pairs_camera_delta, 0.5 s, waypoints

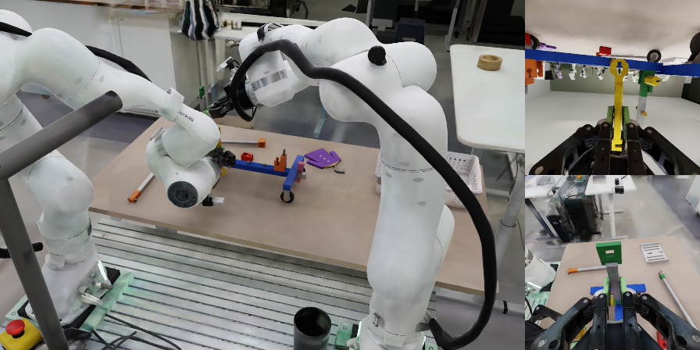R -163 -184 1377, -83 26 50, 30 -53 79, 14. L -127 -67 1349, 14 -32 93, -99 -3 14, 12. Camera 829, 0 -83 -55

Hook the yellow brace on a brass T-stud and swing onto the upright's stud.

R: position x=+0 y=+0 z=+0 grip=-14 | L: position x=+15 y=-12 z=+19 rotation rx=+5.4 ry=+7.0 rz=+7.7 grip=-11
